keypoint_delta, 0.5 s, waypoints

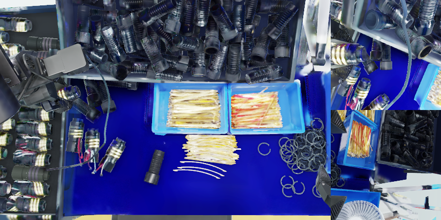R 383 769 37, -16 57 81, 98 2 18, 103. L -246 827 188, 12 99 6, 34 1 -94, 37. Camera 975, 0 98 18, 100 0 0

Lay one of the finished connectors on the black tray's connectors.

L479507523493499529525500461
